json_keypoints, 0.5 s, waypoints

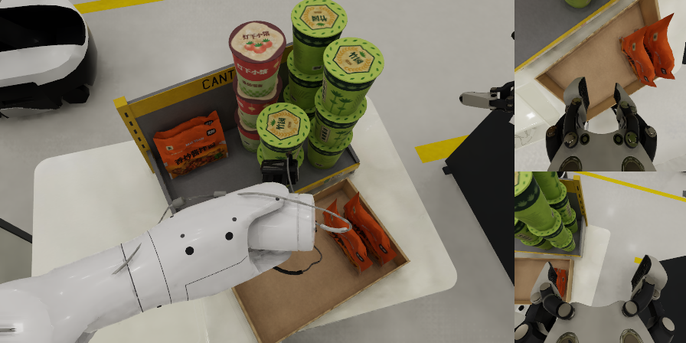R 492 -438 407, 79 21 -57, 25 -97 0, 125. L 401 -69 197, 23 -25 -94, -34 -93 17, 44. Camera 196 63 897, 44 -13 -89, -28 -96 0
{"right": {"points": [396.7, -462.5, 475.6, 473.6, -367.6, 406.9, 509.8, -507.9, 406.4]}, "left": {"points": [374.3, -38.5, 309.7, 390.6, -98.6, 202.3, 412.2, -39.6, 191.5]}}

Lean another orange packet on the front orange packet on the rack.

{"right": {"points": [396.3, -462.8, 475.1, 473.3, -367.4, 406.3, 509.5, -509.1, 405.9]}, "left": {"points": [372.1, -116.9, 285.8, 370.4, -185.3, 182.1, 367.5, -124.3, 161.8]}}
